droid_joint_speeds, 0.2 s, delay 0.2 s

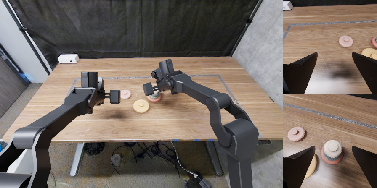R joints 19 127 104 -22 -1 0, 561 -49 106, 66 25 -71, 34 -94 0, 81. L joints -4 96 67 -11 -1 0, 473 220 139, 76 -4 -65, -6 -100 -1, 74. Camera 15 40 622, 69 -1 -72, -2 -100 -1

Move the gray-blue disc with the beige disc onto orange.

[0.00, 0.25, 0.16, 0.09, 0.00, 0.00, 0.06, 0.00, 0.00, 0.00, 0.00, 0.00, 0.00, 0.13]
